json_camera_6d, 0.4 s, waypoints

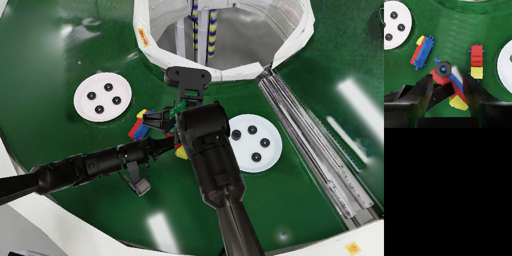R -25 -15 600, -17 -6 98, 98 8 17, 37. L -35 32 668, 93 -26 26, 18 -29 -94, 31. Camera 748, -1 -43 -90
{"right": {"position": [-0.025, -0.015, 0.600], "rotation": [0.089, -0.995, -0.044, 0.982, 0.080, 0.172], "gripper": 0.037}, "left": {"position": [-0.035, 0.032, 0.668], "rotation": [-0.321, -0.921, 0.220, 0.178, -0.287, -0.941], "gripper": 0.031}}

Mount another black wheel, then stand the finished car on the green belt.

{"right": {"position": [0.076, -0.039, 0.665], "rotation": [-0.281, -0.955, -0.099, 0.946, -0.292, 0.141], "gripper": 0.037}, "left": {"position": [-0.035, 0.033, 0.670], "rotation": [-0.327, -0.920, 0.218, 0.187, -0.289, -0.939], "gripper": 0.000}}
